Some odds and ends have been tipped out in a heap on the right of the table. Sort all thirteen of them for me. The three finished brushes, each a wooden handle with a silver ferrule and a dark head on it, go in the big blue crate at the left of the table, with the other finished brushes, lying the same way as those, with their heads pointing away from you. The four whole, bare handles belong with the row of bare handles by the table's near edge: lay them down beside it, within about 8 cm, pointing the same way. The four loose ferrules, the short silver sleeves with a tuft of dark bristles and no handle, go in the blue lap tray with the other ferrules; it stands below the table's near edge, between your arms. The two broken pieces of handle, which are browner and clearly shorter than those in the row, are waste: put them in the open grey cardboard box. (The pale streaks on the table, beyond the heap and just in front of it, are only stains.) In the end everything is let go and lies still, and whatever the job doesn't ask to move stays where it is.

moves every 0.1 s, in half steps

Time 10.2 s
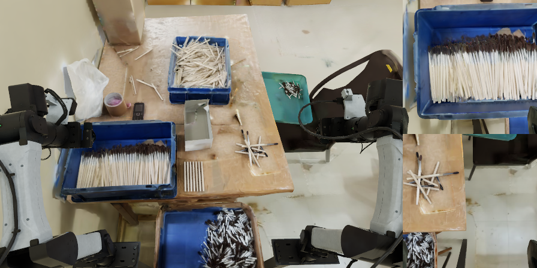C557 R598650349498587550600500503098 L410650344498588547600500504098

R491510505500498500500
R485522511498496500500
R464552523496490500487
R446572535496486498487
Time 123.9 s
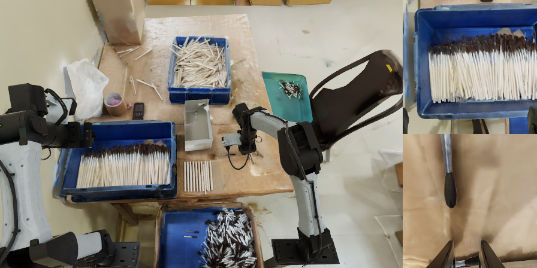C557 R547735379499600499495501600022 L410650344498588547600500504098

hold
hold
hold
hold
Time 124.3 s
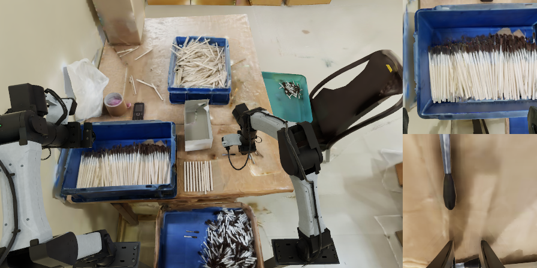C557 R547736379499600499495501600022 L410650344498588547600500504098

hold
R498492498500500504500
R494484497499500510500
R484468494498500526500
R473452493498500540500
R447446489499500554500
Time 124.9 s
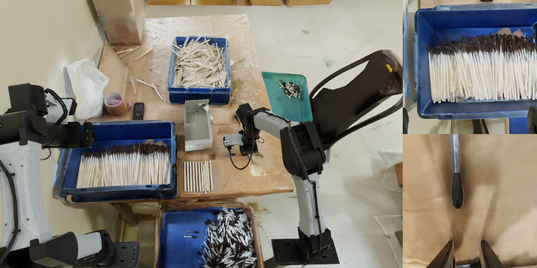C557 R546736377489599496496504600022 L410650344498588547600500504098

R423440491502500560500
R402446495504500563500
R394452498506500561500
R413472502506500547500
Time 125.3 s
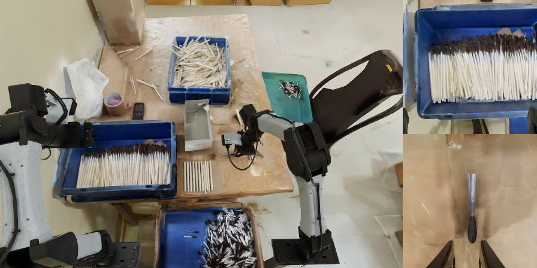C557 R537734375465593494495505600022 L410650344498588547600500504098

R431486503507500535500
R451490509508500525500
R465496509506502517500
R475498508505502513500
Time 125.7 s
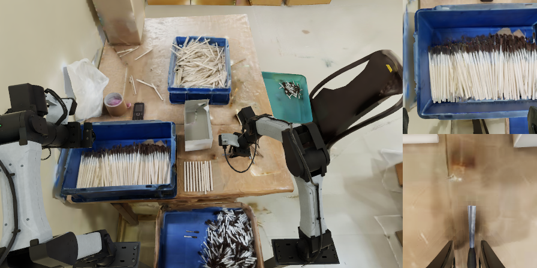C557 R531735375456590496495502600022 L410650344498588547600500504098

R479502506503502508500
R484500504501502506500
R484498502
R486500499
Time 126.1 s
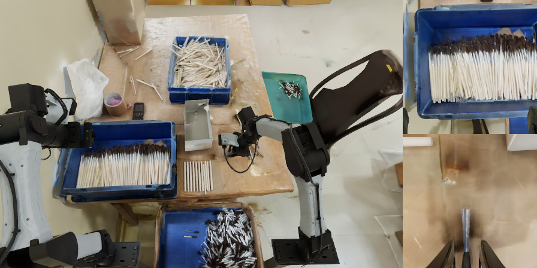C557 R531735376454589498495500600022 L410650344498588547600500504098

R486500497
R486500497
R486500495
R488500495
